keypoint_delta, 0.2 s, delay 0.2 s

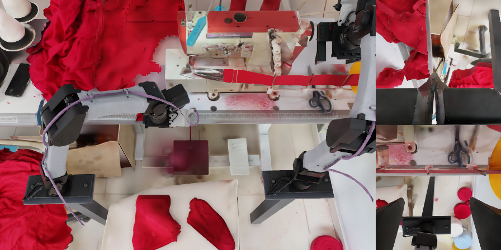R 413 719 554, 1 88 47, 100 -2 1, 87. L -142 975 481, -5 97 23, -1 23 -97, 0. Camera 1018, -1 90 43, 100 1 0

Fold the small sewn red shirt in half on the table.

R500500500496500500505499500 L515517501508501496507501496
